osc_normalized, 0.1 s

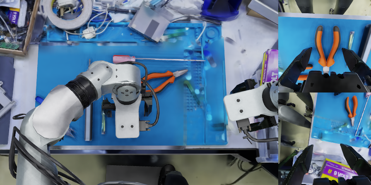R 254 -221 112, -8 32 -94, 97 24 -1, 67. L 249 19 16, -28 -1 -96, -5 100 1, 77. Camera 141 5 847, 19 -1 -98, 4 -100 2

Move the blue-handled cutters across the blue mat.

[0.000, 0.000, 0.000, 0.000, 0.000, 0.000, -0.66, -0.012, 0.035, 0.048, -0.001, 0.024, 0.067, -0.91]
